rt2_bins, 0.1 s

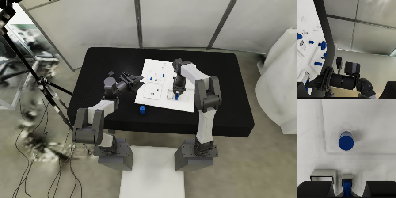R 341 -140 34, 2 0 -100, -16 -99 0, 11. L 340 78 202, 70 -71 -10, 15 0 99, 44. Camera -175 28 955, 47 2 -88, 2 -100 -1

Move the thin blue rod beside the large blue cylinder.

0 129 128 128 128 128 128 255 128 128 128 128 128 128 103
